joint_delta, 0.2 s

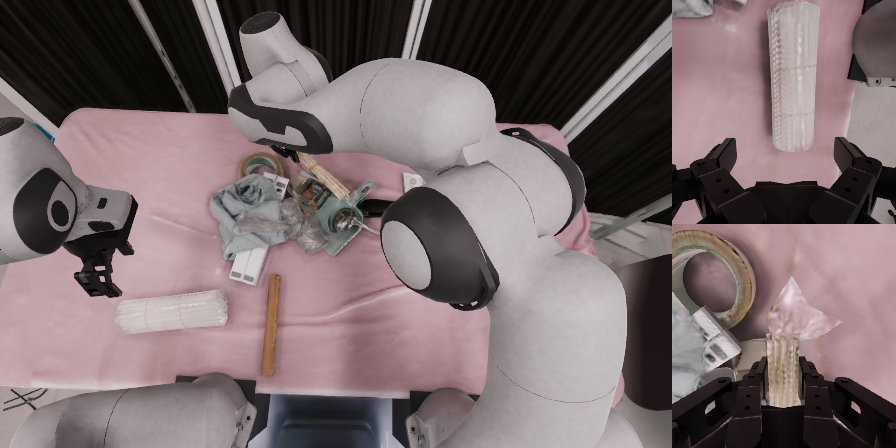R joints 19 41 18 -86 -17 115 -46, 571 109 108, -9 -13 -99, 69 -73 3, 25. L joints 10 -26 21 -159 16 117 53, 240 412 175, -29 -5 -96, -94 -16 29, 85. Camera 89 4 855, 38 1 -93, 6 -100 1

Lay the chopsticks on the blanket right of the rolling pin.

R479400513339532568552475 L500500500500500500500501
